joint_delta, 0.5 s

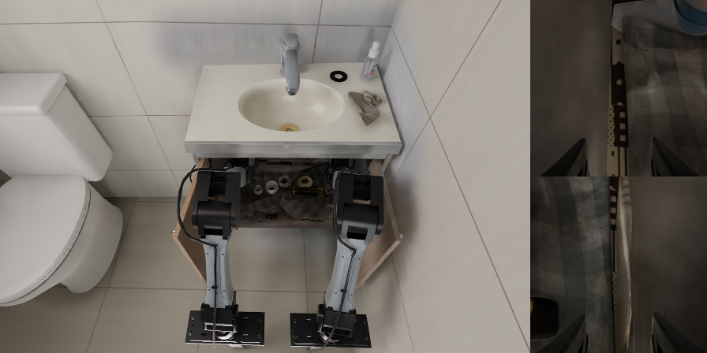R joints -7 125 73 -7 12 -15, 486 -233 386, 48 -27 -84, 1 -95 31, 40. L joints -2 125 76 -11 -17 7, 495 170 390, 48 27 -83, 0 -95 -31, 41. Camera -114 13 1293, 57 3 -82, 3 -100 -2

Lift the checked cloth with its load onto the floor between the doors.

R495585512571495497492 L504577493581503503499
